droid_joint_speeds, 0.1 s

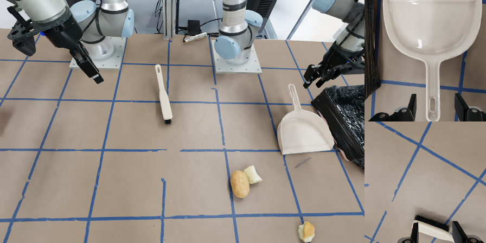R joints 88 -100 105 -98 -77 57, 439 -198 300, 5 22 -97, -86 -48 -16, 45. L joints -39 -75 -126 -67 87 45, 348 567 182, 7 1 -100, 10 -99 0, 52. Camera 818 18 705, -49 6 -87, 2 100 6

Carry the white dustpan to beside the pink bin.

[0.00, 0.00, 0.00, 0.00, 0.00, 0.00, 0.49, -0.01, 0.00, 0.00, 0.00, 0.00, -0.01, 0.41]
